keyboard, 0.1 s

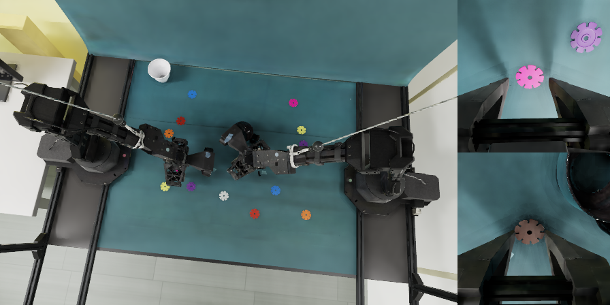R 63 1032 247, -18 96 21, 73 -1 68, 31. L -154 1027 221, 0 100 0, -11 0 -99, 44. Camera 1048, 1 97 26, 100 -1 0

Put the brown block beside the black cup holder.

R> x5 L> x1
